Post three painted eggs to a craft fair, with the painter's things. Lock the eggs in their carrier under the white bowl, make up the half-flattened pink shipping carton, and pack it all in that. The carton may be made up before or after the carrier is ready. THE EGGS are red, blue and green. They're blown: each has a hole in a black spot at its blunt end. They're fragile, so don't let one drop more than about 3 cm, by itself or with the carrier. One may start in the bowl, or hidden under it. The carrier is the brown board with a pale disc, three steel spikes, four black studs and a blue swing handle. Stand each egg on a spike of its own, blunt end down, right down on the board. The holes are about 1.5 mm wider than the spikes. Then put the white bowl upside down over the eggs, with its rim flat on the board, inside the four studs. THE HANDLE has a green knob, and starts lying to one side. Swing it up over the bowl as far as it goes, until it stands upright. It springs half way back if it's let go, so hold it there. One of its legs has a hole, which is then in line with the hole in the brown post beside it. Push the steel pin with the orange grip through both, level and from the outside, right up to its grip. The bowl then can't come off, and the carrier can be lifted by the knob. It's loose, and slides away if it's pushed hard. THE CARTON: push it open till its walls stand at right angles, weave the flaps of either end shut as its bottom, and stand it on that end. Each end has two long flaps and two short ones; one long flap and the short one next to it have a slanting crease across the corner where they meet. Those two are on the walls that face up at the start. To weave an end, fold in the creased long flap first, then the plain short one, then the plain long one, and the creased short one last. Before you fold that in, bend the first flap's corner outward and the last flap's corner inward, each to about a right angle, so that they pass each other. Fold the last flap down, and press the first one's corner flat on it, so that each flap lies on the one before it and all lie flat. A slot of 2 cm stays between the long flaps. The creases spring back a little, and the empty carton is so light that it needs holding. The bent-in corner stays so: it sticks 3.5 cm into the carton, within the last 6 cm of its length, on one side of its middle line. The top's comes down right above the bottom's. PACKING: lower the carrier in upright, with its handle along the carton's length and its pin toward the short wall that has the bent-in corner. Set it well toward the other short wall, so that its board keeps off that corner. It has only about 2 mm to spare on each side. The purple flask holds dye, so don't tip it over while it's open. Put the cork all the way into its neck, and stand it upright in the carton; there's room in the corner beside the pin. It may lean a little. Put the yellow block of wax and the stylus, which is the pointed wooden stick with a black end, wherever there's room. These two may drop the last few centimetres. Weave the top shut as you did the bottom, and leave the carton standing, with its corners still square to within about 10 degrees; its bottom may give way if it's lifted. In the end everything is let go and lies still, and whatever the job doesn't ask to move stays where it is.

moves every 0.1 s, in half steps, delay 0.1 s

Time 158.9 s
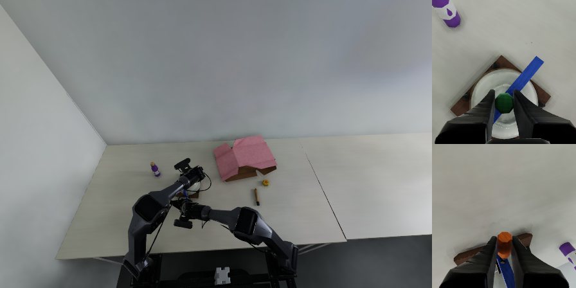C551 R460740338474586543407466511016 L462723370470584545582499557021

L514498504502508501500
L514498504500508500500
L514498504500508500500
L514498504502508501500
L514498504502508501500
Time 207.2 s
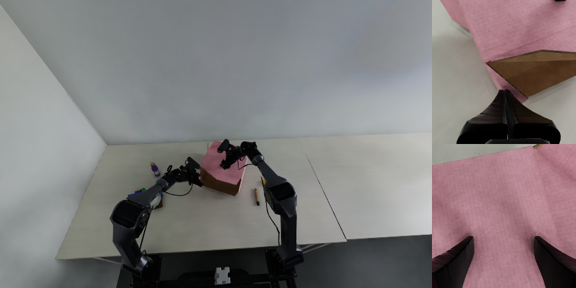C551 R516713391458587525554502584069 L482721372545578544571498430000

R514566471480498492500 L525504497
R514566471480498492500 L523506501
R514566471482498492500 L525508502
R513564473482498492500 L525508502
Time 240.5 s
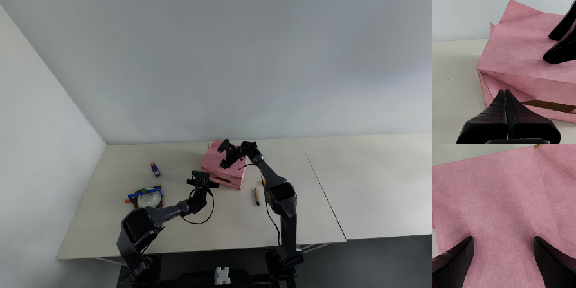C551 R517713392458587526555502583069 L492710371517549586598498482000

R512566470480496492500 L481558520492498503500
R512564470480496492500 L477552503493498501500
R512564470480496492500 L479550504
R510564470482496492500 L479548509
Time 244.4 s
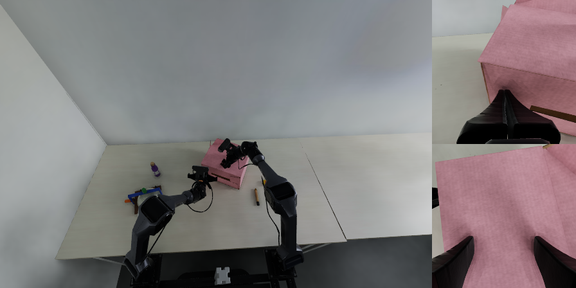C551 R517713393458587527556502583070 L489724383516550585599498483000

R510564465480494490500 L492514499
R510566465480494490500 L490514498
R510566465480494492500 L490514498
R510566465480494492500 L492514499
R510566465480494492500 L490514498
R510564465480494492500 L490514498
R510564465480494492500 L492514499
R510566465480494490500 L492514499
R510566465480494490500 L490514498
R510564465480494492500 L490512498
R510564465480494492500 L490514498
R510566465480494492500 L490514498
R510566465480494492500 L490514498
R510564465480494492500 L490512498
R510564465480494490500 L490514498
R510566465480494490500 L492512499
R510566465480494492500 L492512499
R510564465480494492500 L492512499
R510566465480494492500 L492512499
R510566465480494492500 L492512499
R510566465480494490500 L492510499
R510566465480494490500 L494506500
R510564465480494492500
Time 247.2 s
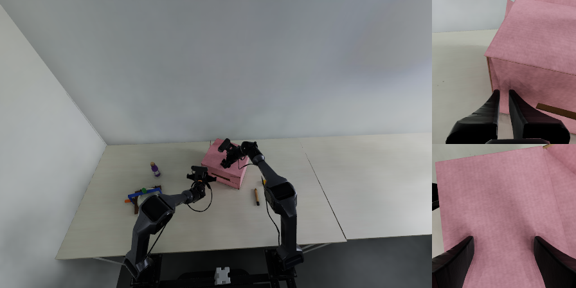C551 R518713393458587526556502583070 L487726383514552584599498485020

R514472476501506503500 L502478475502504501540
R531462467507516505500 L501460451502506501526
R535462467510520506500 L502452442502506501510
R548474463510524506500 L522440463503510499500
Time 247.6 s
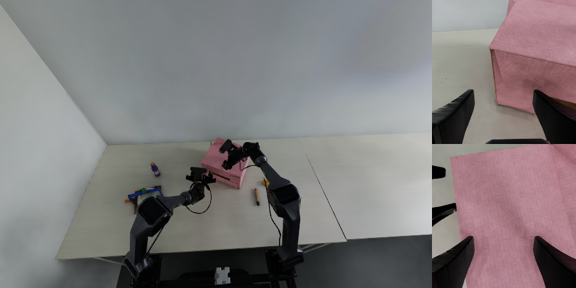C551 R520708387459587529560502580070 L487722378516552584598498483070

R558488459508528506500 L540434488504514500500
R564498451508532506500 L554428501504518500500
R546500467507524505500 L544442503504514500500
R547498465507524505500 L552446504503516499500
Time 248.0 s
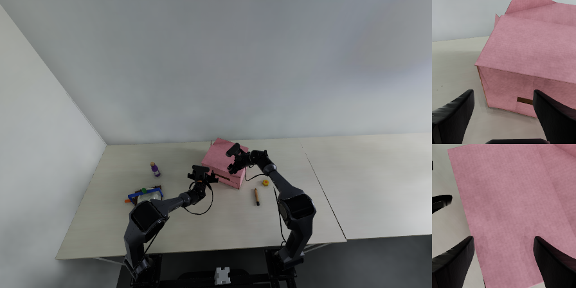C551 R528707381462584537569500572070 L492715378520551584597498477070

R554498459507526505500 L562448508503518499500
R564500449507530505500 L578442511504524500500
R547500465506522502500 L559458505503518499500
R549500464506522502500 L557492504502518501500
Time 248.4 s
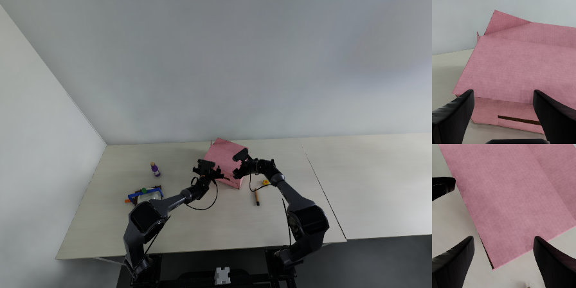C551 R537706373465582546580500560070 L502705381529548582595498467070

R557500456507526503500 L560520506502518501500
R567502448507530503500 L570530508502522501500
R572502447507532503500 L554526501500518500500
R572502446508532501500 L533520494497512501500
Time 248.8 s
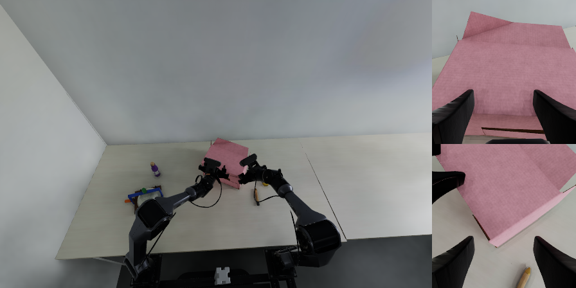C551 R545705367470580552587500550070 L509709383535549580592499461070

R570500445508532501500 L516516492497506501500
R570500445510532502500 L510516491
R573502444509532504500 L508518490497504501500
R570502445507530503500 L509520489495504502500
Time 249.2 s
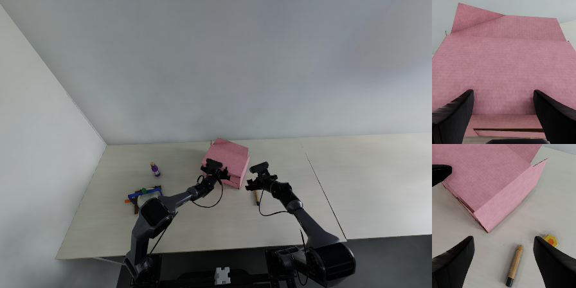C551 R556704358479577560594500533070 L511712382537550578591498458070

R571502443507530503500 L506528485494504504500
R569502442507532503500 L506534485492504503500
R566504445508530501500 L505538483492504503500
R547504461504522500500 L505540483490502502500
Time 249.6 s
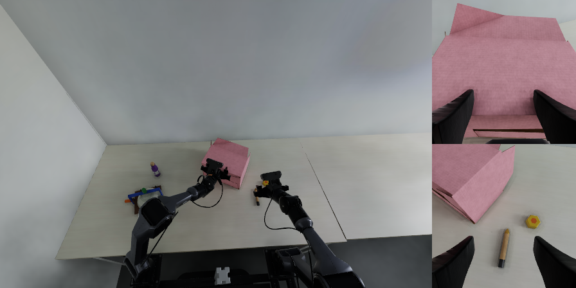C551 R569704347490574567599501514070 L511712382537550578591499458070

R539504469504516500500 L505538483490502502500
R536506470502514501500 L505538483490502502500
R535508469502514501500 L505538483492504503500
R529510471500512500500 L505538483492504503500
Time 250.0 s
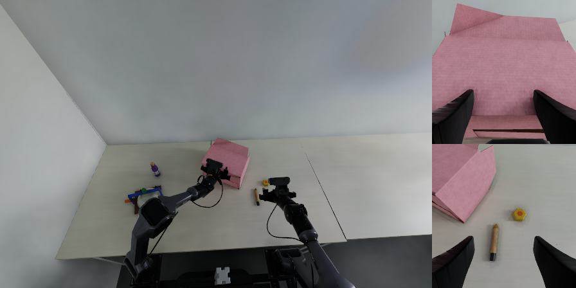C551 R575702344496571570600501505070 L511712382537550579591499458070

R524512473498510499500 L505538483490502502500
R521512476497508501500 L505538483490502502500
R518514477496506498500 L505538483490502504500
R517514479496506498500 L505538483490502502500
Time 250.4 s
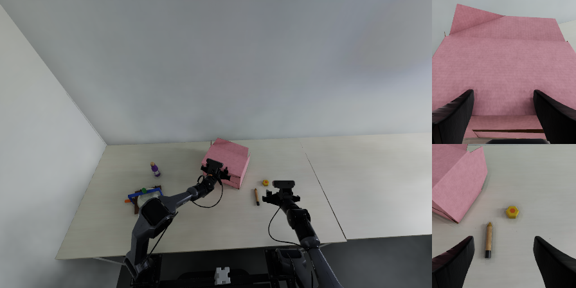C551 R578702341499570572600502499070 L512712383537549579591499458070

R515514478496506500500 L505538483490504502500
R515512480497506501500 L505538483492504503500
R509512482 L505538483490502502500
R505514487 L502538484490502502500
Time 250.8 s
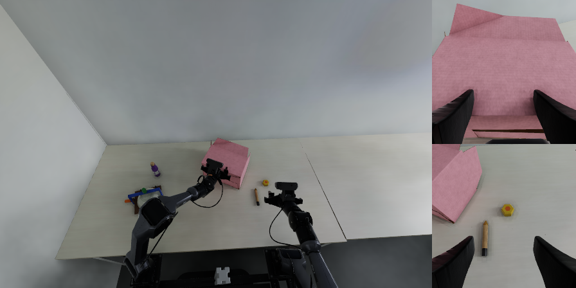C551 R580702339501569572600503496070 L512712383537549579591499458070

R502514490 L503538482490502502500
R501514492 L505538483492504503500
R501512492 L505538483492504503500
R501512492 L503538482490502502500
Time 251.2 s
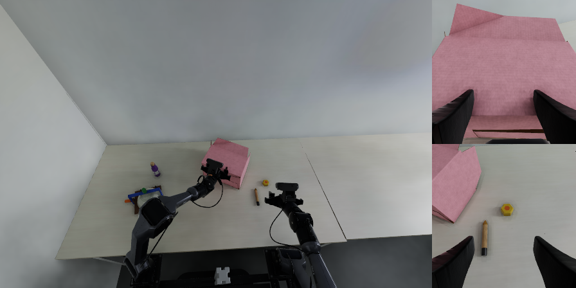C551 R581702339501569572600503496070 L512712383537549579591499458070

R501512492 L503538482490502504500
R501512492 L503538482490502504500
R501512492 L505538483490502502500
R500512494 L505538483490504502500
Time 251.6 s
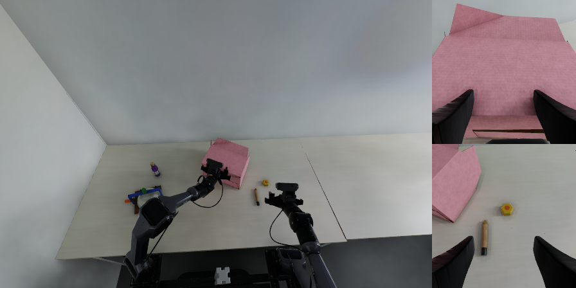C551 R581703338501570572600503496070 L512712382537550579591499458070

R500508496 L505538483492504503500
L502538484490502502500
L502538484490502502500
L503538482490502502500
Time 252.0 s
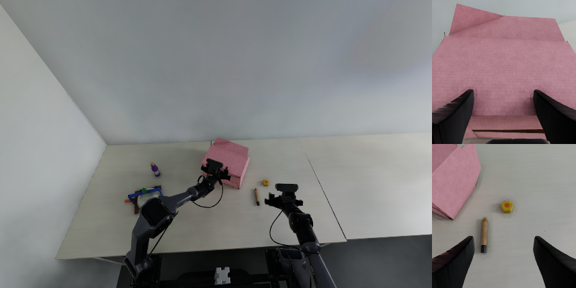C551 R581704338501570571600503496070 L512712382537549579591499458070

L503538482491504505500
L502538484491504505500
L503538482490504504500
L503538482490504502500
L502538484490502502500
L502538484492502503500
L502538484492502503500
L503538482490502502500
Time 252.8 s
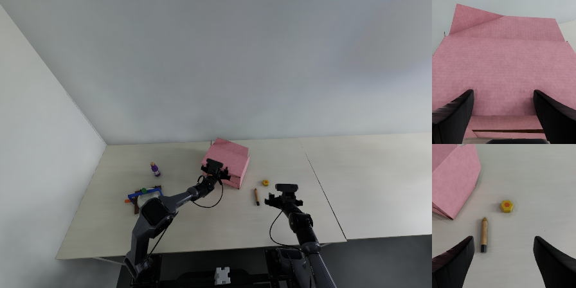C551 R581704338501570571600503496070 L512712382537549579591499458070

L503538482490502504500
L503538482490502504500
L502538484490504502500
L503538482490504502500
